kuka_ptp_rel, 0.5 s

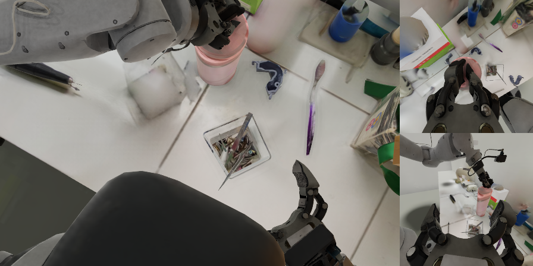R joints -108 -26 74 -135 -53 -20 -17, 270 -54 304, 40 91 13, 91 -40 0, 120. L joints 21 -44 -29 -110 21 20 -65, 484 105 252, 48 -35 -80, -59 -81 0, 0. Camera 168 -11 1183, 14 8 -99, 48 -88 0

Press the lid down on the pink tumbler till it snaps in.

R: GRIP(120.5)
L: PTP_REL {A1 0.67, A2 0.79, A3 -0.68, A4 -0.95, A5 0.44, A6 -0.64, A7 2.26}
